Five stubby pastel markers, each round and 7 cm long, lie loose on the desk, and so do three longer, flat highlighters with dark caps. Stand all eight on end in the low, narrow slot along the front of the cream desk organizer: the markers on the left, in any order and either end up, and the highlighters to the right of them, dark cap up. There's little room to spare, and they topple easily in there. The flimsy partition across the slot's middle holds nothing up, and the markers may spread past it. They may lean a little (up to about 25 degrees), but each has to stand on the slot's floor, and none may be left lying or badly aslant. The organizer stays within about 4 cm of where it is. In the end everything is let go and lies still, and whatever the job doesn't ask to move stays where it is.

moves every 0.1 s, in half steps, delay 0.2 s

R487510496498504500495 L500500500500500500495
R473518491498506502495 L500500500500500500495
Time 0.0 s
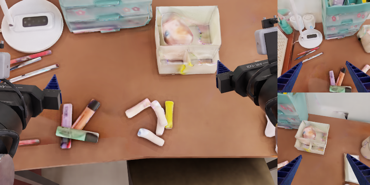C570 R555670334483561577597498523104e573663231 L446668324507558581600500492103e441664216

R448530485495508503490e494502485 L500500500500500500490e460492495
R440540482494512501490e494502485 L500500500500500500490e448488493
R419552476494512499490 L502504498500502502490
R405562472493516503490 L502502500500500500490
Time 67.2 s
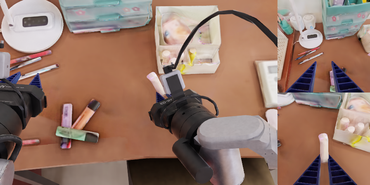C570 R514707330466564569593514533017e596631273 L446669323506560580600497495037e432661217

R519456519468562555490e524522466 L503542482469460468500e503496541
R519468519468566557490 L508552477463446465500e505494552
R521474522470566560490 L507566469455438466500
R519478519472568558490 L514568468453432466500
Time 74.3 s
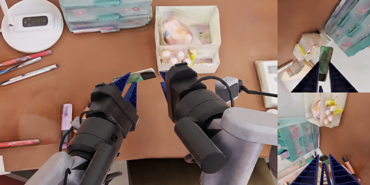C570 R511676324476566571524575438025e597639265 L497687329529543586443436551023e430661219

R487488484509478481500
R495494493506490491500
hold
hold
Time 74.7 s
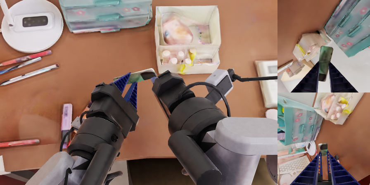C570 R509673320474565572543574448025e596637268 L497687329529543585443436552023e431661219

hold
R494510509498498498509
R486520520496498497509
R483526530498498498505
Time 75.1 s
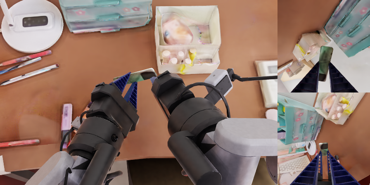C570 R508674321474565571543574448026e595637269 L497687329529543585443436552023e431661219

R482532535
R489530531
R491522527
R495510515
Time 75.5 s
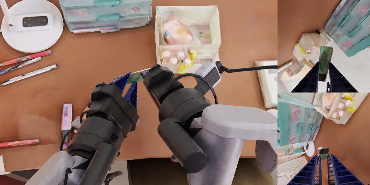C570 R505680327474566570544573448033e592638270 L497687329529543585443436552023e431661219

R499502506
hold
hold
R500500502500500498492
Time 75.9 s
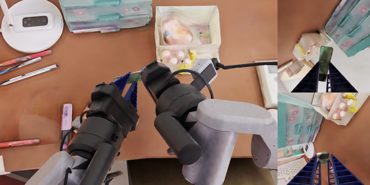C570 R504682329474566570544573448033e591638270 L497687329529543585443436551023e431661219

R500500502500500498492
R500498500500500500484
R500500500500500500484
R500500500500500500486
R500500498500500500492
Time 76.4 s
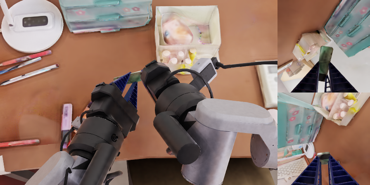C570 R504681329474566570545573448021e591638270 L497687329529543585443436552023e431661219

R500500500500500500492
R500500500500500500492
hold
hold
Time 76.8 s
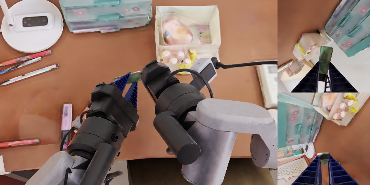C570 R504681329474566571545573448021e591638270 L497687329529543585443436552023e431661219

hold
L498500500502500500514
L498500500502500500512
L500502500500500500508
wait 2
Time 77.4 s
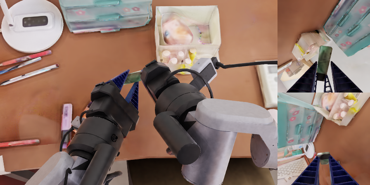C570 R504681329474566571544573448021e591638270 L497687330529542586443436551034e431661219

hold
L495494483
L489484468
L474494465494508521500
L465506470491516543500
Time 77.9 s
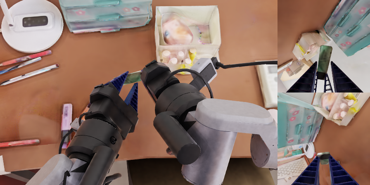C570 R504681329474566571545573448021e591638270 L496686326529543586442436551034e427659220

R515500509504494490490 L456514484485530562500
R530500517507490481490 L451528492479542574500
R547496532514482468490 L443526502481552576500e446424602
R560496541517476458490 L443530500475558573500e466422594
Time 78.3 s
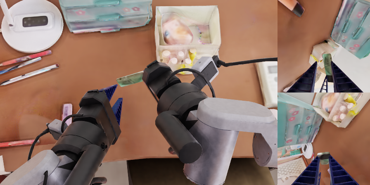C570 R506682330475566571550571450021e592636271 L487690321523562575478428566034e417652227

R580494554521472447490 L439532502472562566500
R591496560521466439490 L438530504471568560500
R595496563519468436490e529454507 L434534505471572554500
R593494561517470436490e522464502 L434534505467576549500
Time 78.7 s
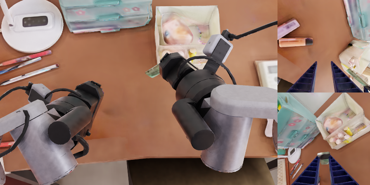C570 R524682340485564576584548476021e599626274 L474699320514587547554453570034e410633249

R578494552513474445490 L437532503467574541500
R565494546510480455490 L442530504466574531500e543482548
R546498530507486469490 L449528501470564521500e545496536
R533496522506490479490 L457524501473556516500
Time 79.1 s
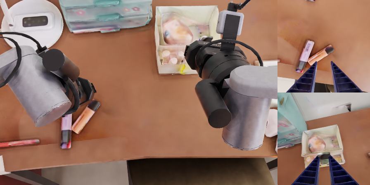C570 R539682350495560580599514496021e603619275 L464705319506598521592486536034e414623261

R516496513502494488490 L467516502480538511500
R503494509 L478512500487524506500
R497498504 L488506500493512503500
L496502501
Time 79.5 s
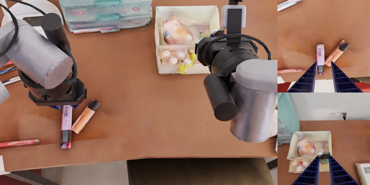C570 R545682354498559581600500502021e604615276 L457710319501600501600499499034e422622268

hold
hold
hold
hold
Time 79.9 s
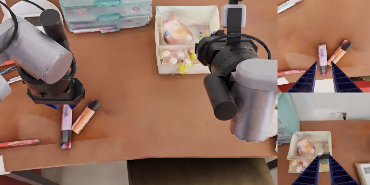C570 R545682354498559581600500502021e604616276 L456710319500600500600500498034e424622268

hold
R500516500 L498516498
R500536500 L497532495500498500500
R504558499 L495544493
R506566501 L493550493500496502500
R506564503496502499490 L495544493
R506558503 L495536493
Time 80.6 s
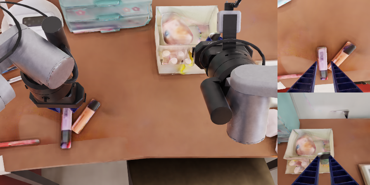C570 R545691355497558581600500503021e602620276 L456718318500600501600500499034e425625268

R504542503 L496520497
R504538499 L496508497
R502520498
R505508497
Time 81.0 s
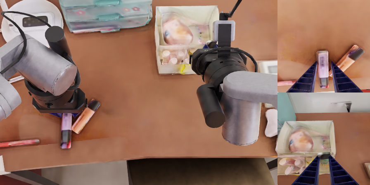C570 R545700356498559581600500503021e599625275 L456722318500600500600500500034e427627267

R502502498e501508492
R502502498e501508492
hold
hold
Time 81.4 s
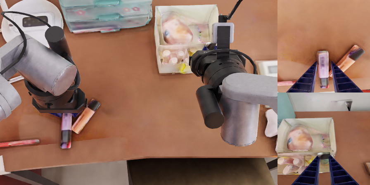C570 R545701355498559580600500503021e599626274 L455722318500600500600500500034e427627267

hold
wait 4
R500500500498500500514 L500500500500498500492
R500500500498500500507 L500500500500498500492
L498500500500500500484
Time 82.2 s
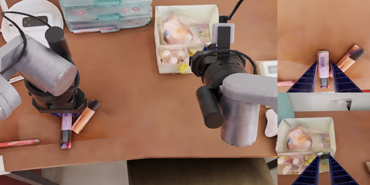C570 R545701355498560580600500502023e599627274 L455722318500600500600500500032e427628267

L500500500500500500484
L498500500500500500486
L498500500500498500492
L500500500500498500492
